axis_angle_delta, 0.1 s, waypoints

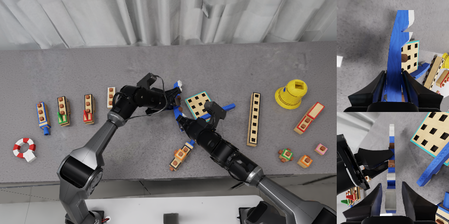R 310 -53 134, 68 41 -61, -22 -68 -70, 31. L 395 -27 94, 26 -56 -79, 27 -74 62, 24. Camera -6 -8 888, 42 1 -91, -2 -100 -2

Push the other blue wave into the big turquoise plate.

right position: 1.2 0.6 -0.7; rotation: 0.72 0.41 -0.57 1.4; gripper: 3.2
left position: -0.1 0.0 0.0; rotation: -0.09 0.48 -0.87 0.2; gripper: 0.0
